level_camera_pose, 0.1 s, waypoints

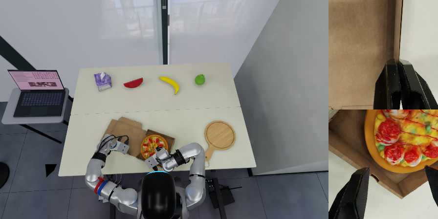R -30 977 198, -7 95 29, -54 -28 79, 56. L -294 1030 233, 1 100 -5, -35 -4 -94, 2. Camera 1062, -1 90 43, 100 2 0
R493744300493595529446472579056 L426758308501600495465496406002

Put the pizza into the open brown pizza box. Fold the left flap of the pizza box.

R492744298492596528444472578058 L426758308500600496464496407000
